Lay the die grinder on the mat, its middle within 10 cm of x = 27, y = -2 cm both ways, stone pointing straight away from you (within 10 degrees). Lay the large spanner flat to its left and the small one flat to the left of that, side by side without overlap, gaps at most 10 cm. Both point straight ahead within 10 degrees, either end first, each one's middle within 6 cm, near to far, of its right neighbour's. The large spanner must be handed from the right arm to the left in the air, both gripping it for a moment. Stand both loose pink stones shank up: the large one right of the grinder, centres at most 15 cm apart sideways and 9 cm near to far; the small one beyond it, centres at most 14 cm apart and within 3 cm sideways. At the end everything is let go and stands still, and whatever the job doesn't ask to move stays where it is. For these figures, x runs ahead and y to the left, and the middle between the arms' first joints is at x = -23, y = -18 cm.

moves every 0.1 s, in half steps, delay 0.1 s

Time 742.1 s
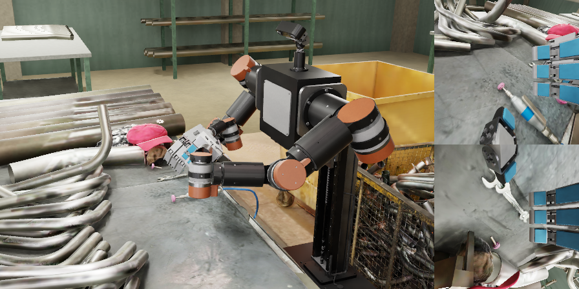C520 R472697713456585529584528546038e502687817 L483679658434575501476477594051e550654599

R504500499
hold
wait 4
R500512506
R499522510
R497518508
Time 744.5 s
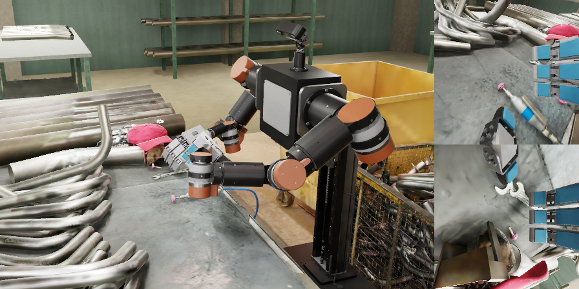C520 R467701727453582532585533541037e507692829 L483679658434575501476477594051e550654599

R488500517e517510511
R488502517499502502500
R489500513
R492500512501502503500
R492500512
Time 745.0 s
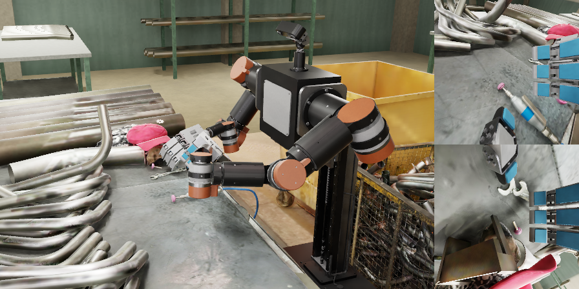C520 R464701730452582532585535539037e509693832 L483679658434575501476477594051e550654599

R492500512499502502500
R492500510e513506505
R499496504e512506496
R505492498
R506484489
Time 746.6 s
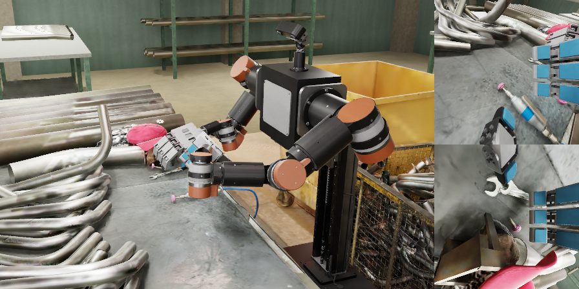C520 R456700725471588537595523520038e504687817 L483679658434575501476477594051e550654599

R443486458484546473500e463440402
R450474463485546478500e472436407
R462468469485542482500e480438419
R476468479487532489500e489450441
R485478488493520495500e496468464
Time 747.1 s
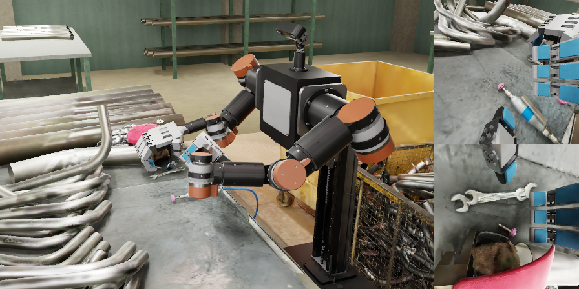C520 R444694717504596528598502478038e497674797 L483679658434575501476477594051e550654599

R495490496498508499500e499488485
hold
hold
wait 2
R496520505501506498500e498496499
R484554520501522498500e494492498
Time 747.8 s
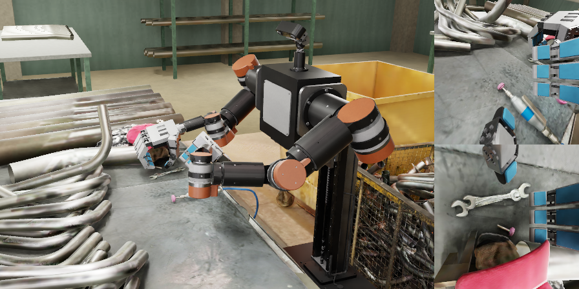C520 R444694716506596527597501474038e496671793 L483679658434575501476477594051e550654599

R479556529499526502500e494492498
R487526519501512503500e496496501
R496504505
hold
hold
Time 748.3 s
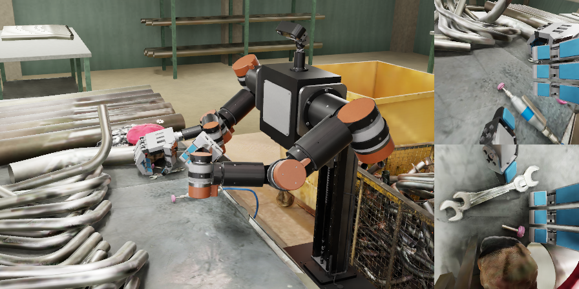C520 R441702720509596526593501462038e496670793 L483679658434575501476477594051e550654599

hold
R500502500
hold
R498506499500500500492
R496508501500500500492
R494508500500500500492
R494508498500500500495
R498506499
hold
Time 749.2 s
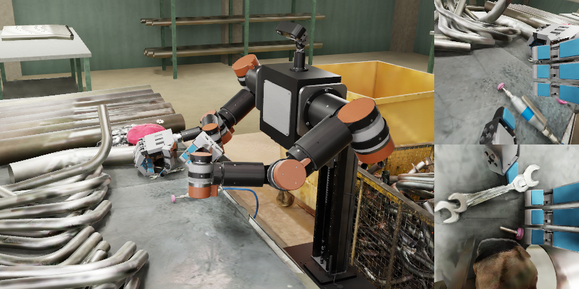C520 R440704720509596526593501462024e495670793 L483679658434575501476477594051e550654599

R500502500
R499500502500500500475e490492503
R499500502500500500475e490492503
hold
hold
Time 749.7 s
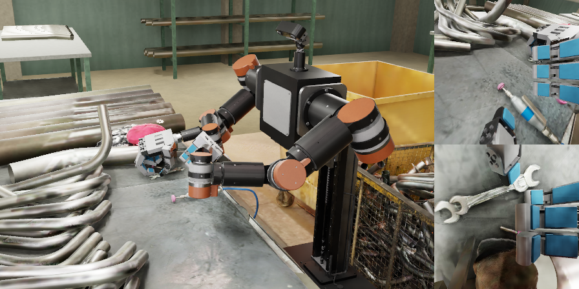C520 R440704720509596526593501462000e494669793 L483679658434575501476477594051e550654599

hold
R500494500
R500486500
R501480498
R501478498
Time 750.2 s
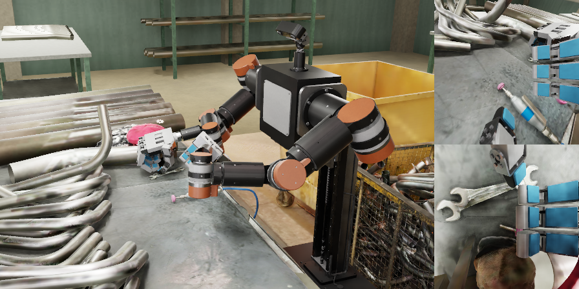C520 R440702720509596526593501462000e494669793 L483679658434575501476477594051e550654599

R500488500
hold
hold
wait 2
R501500496500500500520
R502502494500500500520
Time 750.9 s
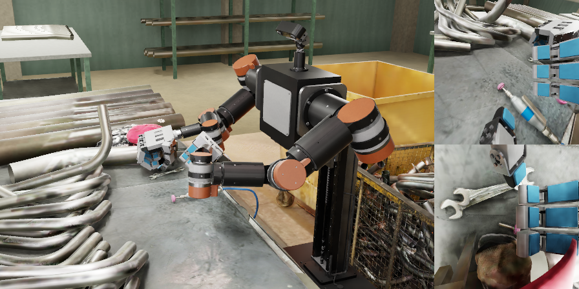C520 R440700720509596526593501462003e494668793 L483679658434575501476477594051e550654599

R504502495500500500512
R503502497
R499502497500500500520
R496502499500500500520
R496500499500500500509
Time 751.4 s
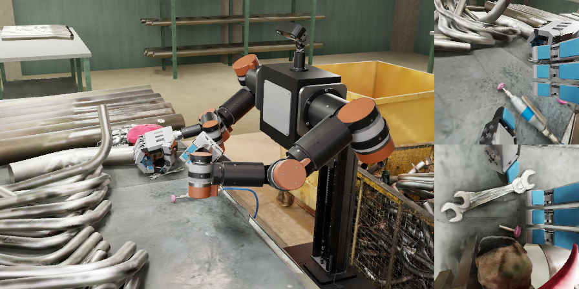C520 R440701719509596526593501462035e494668792 L483679658434575501476477594051e550654599

R498502499
R500504500
R498504499
R499504497
R501504498
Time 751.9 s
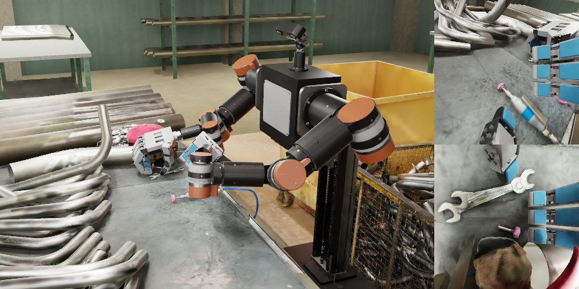C520 R439701719509596526593501462035e494668792 L483679658434575501476477594051e550654599

R500504500
R498504499
hold
hold
hold
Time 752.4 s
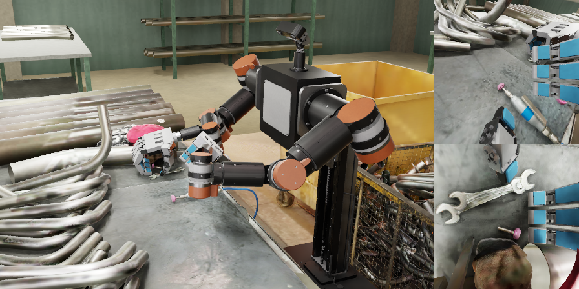C520 R439702719509596526593501462035e494668792 L483679658434575501476477594051e550654599

hold
R500502500502500501495
R500504500502500501495
R498504499
R497504501
hold
R498504499500500500494
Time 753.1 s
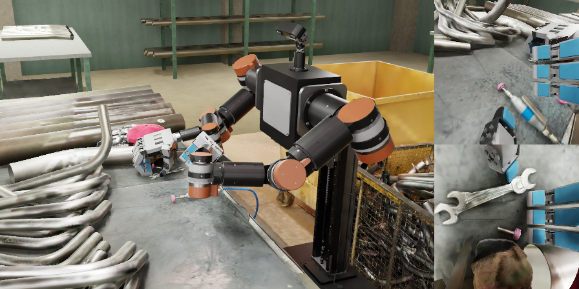C520 R439703719509596527593502462031e495668791 L483679658434575501476477594051e550654599

R498504499500500500494
R498504499
R498504499
R498504499
hold
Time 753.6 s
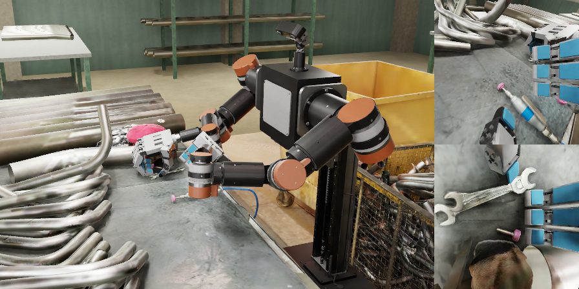C520 R438704718509596526593502462023e495668791 L483679658434575501476477594051e550654599

hold
R502502501
hold
R499502502500500500493
R499502502500500500494
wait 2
